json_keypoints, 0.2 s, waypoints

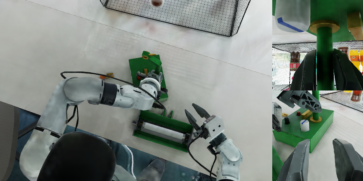R 292 -184 105, 57 81 -15, 82 -58 1, 27. L 381 -45 78, 73 -2 -68, 4 100 1, 16. Camera 83 -81 889, 26 10 -96, 33 -95 -1
{"right": {"points": [223.4, -280.7, 123.3, 272.6, -170.3, 105.1, 311.2, -197.5, 105.5]}, "left": {"points": [293.1, -42.9, 159.3, 381.7, -27.3, 77.9, 380.3, -63.4, 77.5]}}

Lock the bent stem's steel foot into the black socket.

{"right": {"points": [223.3, -280.6, 123.1, 272.8, -170.3, 105.0, 310.8, -197.1, 105.4]}, "left": {"points": [295.1, -56.4, 158.9, 379.6, -33.8, 76.0, 382.6, -54.1, 76.1]}}
